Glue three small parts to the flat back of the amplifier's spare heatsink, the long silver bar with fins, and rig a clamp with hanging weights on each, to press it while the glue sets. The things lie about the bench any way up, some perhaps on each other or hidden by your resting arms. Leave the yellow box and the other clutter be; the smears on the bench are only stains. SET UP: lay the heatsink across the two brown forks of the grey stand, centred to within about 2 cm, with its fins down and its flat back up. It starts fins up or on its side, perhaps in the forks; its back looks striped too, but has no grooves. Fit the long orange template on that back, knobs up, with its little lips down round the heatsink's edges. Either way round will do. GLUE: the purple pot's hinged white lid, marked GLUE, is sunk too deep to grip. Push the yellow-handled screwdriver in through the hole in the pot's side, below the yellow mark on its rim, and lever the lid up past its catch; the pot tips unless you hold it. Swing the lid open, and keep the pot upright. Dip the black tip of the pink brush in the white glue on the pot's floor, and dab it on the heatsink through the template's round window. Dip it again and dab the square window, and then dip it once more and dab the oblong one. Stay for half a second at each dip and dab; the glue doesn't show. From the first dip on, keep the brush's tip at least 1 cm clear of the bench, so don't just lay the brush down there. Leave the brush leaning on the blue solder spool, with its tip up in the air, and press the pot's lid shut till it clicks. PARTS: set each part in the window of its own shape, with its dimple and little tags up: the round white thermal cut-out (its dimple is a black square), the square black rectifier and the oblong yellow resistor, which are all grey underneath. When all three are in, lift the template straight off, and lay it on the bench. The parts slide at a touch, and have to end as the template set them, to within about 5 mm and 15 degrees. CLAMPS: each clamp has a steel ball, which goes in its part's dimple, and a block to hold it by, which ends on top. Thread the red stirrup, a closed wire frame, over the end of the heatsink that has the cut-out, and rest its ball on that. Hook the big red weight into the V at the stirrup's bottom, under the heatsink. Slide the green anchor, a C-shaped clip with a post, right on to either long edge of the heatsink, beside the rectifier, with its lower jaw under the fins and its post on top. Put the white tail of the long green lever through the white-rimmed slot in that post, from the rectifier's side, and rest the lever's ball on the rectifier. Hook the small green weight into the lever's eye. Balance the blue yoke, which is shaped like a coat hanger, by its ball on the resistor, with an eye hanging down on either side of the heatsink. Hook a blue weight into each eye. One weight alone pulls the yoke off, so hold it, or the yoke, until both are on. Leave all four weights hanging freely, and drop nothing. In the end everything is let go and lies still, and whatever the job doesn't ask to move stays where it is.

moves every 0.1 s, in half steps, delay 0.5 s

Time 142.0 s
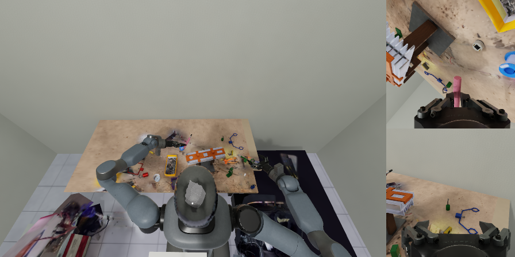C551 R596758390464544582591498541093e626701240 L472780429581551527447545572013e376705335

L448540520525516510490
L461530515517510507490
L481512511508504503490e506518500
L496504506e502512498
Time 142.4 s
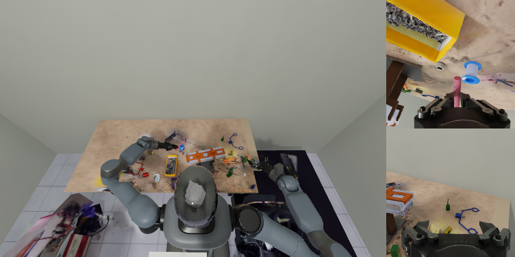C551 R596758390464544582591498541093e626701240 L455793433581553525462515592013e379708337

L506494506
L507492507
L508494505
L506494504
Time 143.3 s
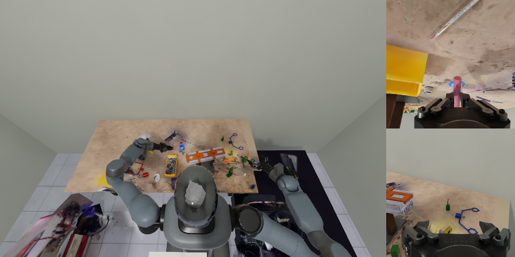C551 R596758390464544582591498541093e626701240 L447800435581554524471501596013e382712339

hold
L500504502
L500508502
L500512500
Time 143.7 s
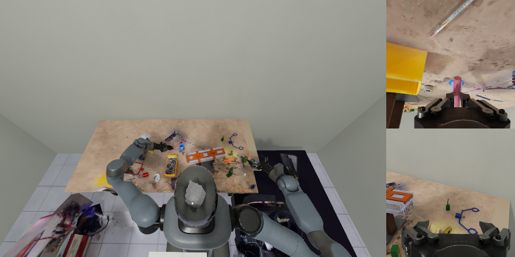C551 R596758390464544582591498541093e626701240 L447800436581554524471501596013e382713339

L500512498
L500512498
L502512498
L502514498
L502510498
L500510498
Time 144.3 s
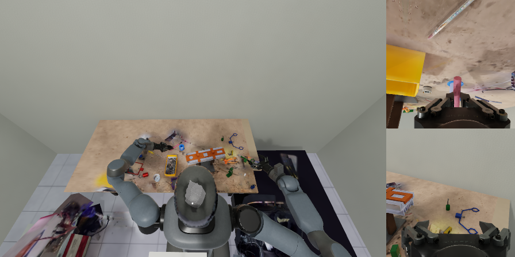C551 R596758390464544582591498541093e626701240 L447801436581554525470500595013e383713340

L500512498
L500514498
L500510498
L500510498
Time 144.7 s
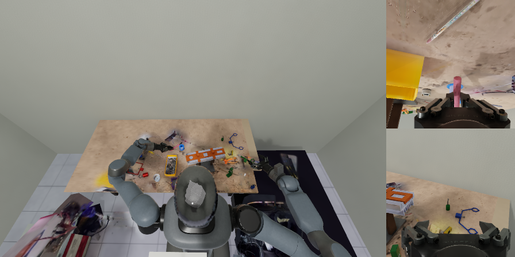C551 R596758390464544582591498541093e626701240 L447803436581554525470500595013e383714340

L502512498
L502516496
L502510496
L500506496
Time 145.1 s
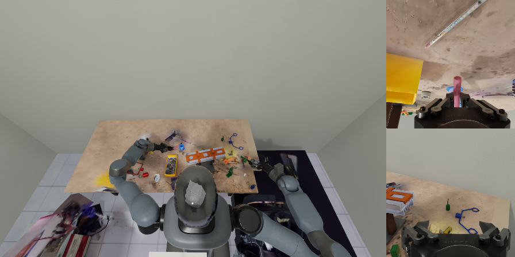C551 R596758390464544582591498541093e626701240 L447804437581554525470500595013e384716341

L500504498
L500504498502500500517
L500504496502500500517
L500504494500500500515
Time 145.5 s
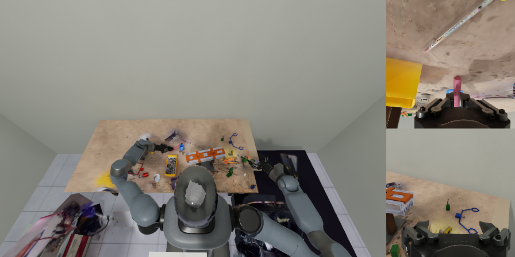C551 R596758390464544582591498541093e626701240 L447806437581554525470500595013e385717341

L500502498500500500505
hold
hold
hold
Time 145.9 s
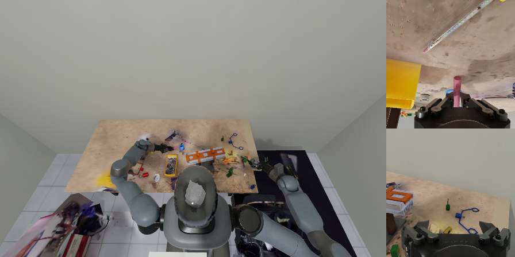C551 R596758390464544582591498541093e626701240 L447806437581553526470500595025e385717341

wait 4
L480488494
L463474489
L461462489498500502500
L475456488
L509450485492500505500
L533450483487498511500
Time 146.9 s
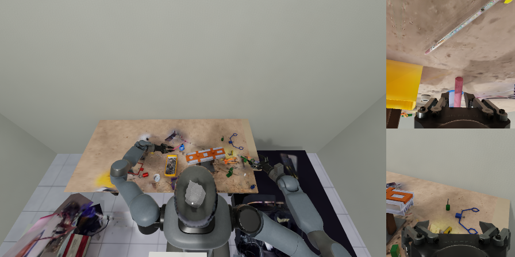C551 R596758390464544582591498541093e626701240 L447806436581553525470500595029e384716340

L562438473485498513471
L568438457483498515471
L564446429483496517481
L561454409483496517500
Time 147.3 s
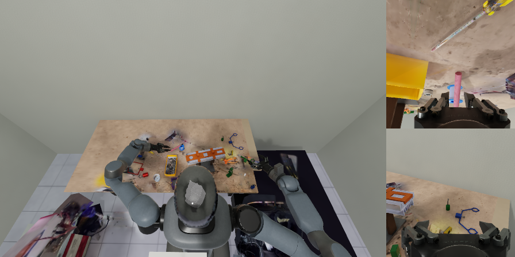C551 R596758390464544582591498541093e626701240 L439799433579557525468502595029e379710336

L556464382480494519500
L556468372482494519500
L555470362482494521500e472486448
L555470360480494521500e479490458
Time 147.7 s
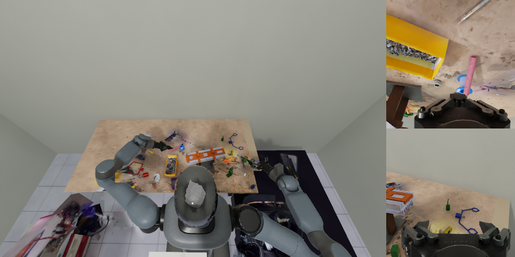C551 R596758390464544582591498541093e626701240 L450788426570568521463510592000e373700331

L552470378485496517500
L542478395489498517500
L532488400490500521500
L528490400492502527500
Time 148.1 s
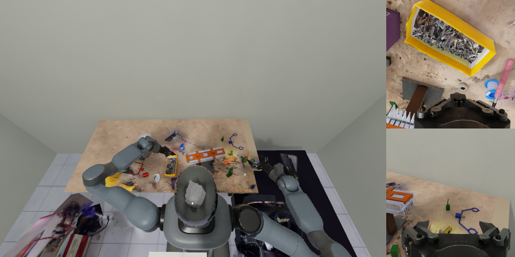C551 R596758390464544582591498541093e626701240 L457783403557581516454516587000e367693322

L525494408492504525500e551388544
L523498416494506524500
L515502433494504520500
L515502441495506516500e551438536
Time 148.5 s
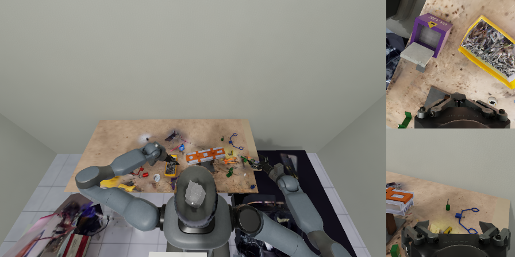C551 R596758390464544582591498541093e626701240 L466779381546589509447518583000e367683321

L506500472497504510500e536454521
L499498492
hold
hold
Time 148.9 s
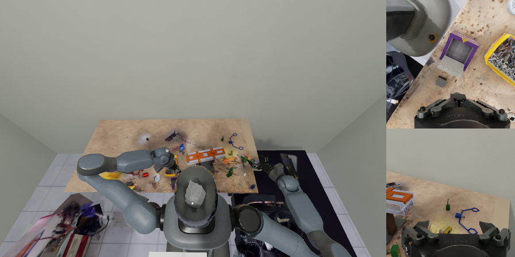C551 R596758390464544582591498541093e626701240 L471779365531595504446514583000e375665329

hold
L498522500
L498542500
L481538492e511490507
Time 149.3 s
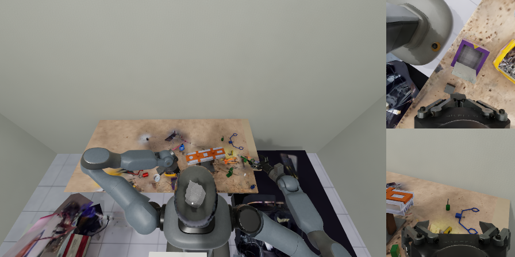C551 R596758390464544582591498541093e626701240 L472779361527596502447513584000e380660333

L465522491e501476486
L450508492
L447504490
L447510488e485480465
L455518488e502470480
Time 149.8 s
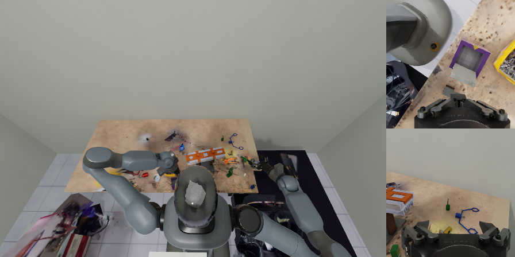C551 R596758390464544582591498541093e626701240 L471785360527596502447513584000e380661333

L468514493
L482518495
L488522499e521480514
L486524497e529472518
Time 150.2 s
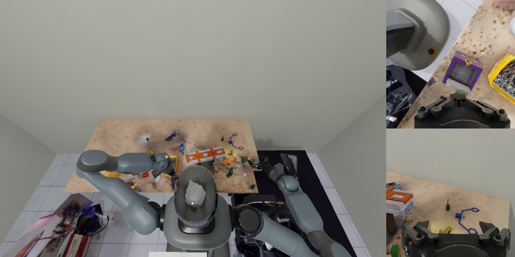C551 R596758390464544582591498541093e626701240 L461786359527596503447513584000e377658328

L484518499
L488514497
L494508498e515486509
L498508498e521482514
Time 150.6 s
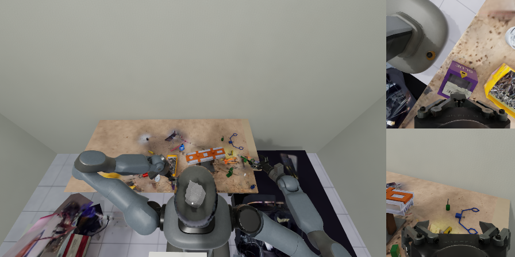C551 R596758390464544582591498541093e626701240 L456790358527596503447513584000e378655326

L496510502
L496512500
L494516498
L494514498
